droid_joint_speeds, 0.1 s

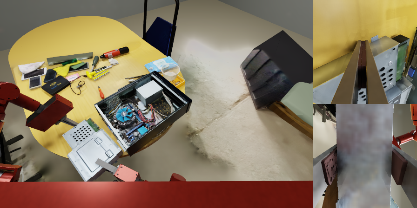R joints 104 -106 -143 -50 -31 -22 -59, 281 220 23, 41 91 0, 0 0 100, 46. L joints -107 -69 98 -103 -50 104 -51, 463 377 19, 7 -44 -90, 47 -78 41, 0. Torso joints 585. Base. Head 0 53. Camera 113 1 655, 60 -1 -80, 0 -100 1

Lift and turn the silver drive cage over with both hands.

[-0.01, 0.08, -0.17, -0.30, -0.03, 0.26, 0.12, 1.00, -0.01, 0.00, -0.01, -0.10, -0.01, 0.09, -0.10, 1.00, 0.000, 0.000, 0.000, 0.00, 0.00, 0.00]
